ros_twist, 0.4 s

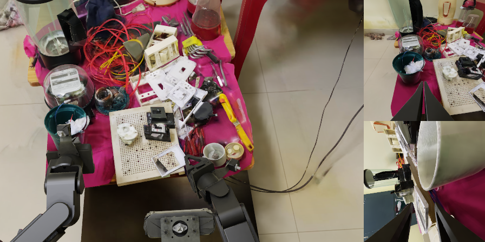R 465 -46 40, 84 43 -34, -28 -19 -94, 38. L 454 237 202, 91 0 -41, 0 -100 0, 2. Camera -110 10 1094, 56 -3 -83, -6 -100 0

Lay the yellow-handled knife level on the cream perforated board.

right_twist: {linear: {x: -0.020, y: -0.017, z: 0.028}, angular: {x: -0.02, y: -0.03, z: 0.01}}
right_gripper: {position: 0.039}
left_twist: {linear: {x: 0.000, y: 0.000, z: 0.000}, angular: {x: 0.00, y: 0.00, z: 0.00}}
left_gripper: {position: 0.002}
